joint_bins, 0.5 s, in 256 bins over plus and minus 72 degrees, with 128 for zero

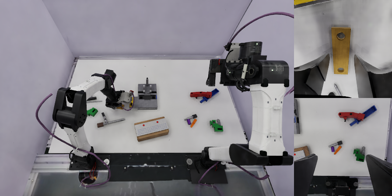R joints -1 80 111 -82 0 -3, 277 -307 343, 63 -1 -78, 0 -100 1, 90. L joints -14 110 76 -54 21 87, 337 198 27, -6 -34 -94, -98 19 0, 50. Camera -109 13 853, 51 -1 -86, -1 -100 1

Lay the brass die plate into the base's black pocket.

128 128 128 128 128 128 253 128 128 128 128 128 128 140
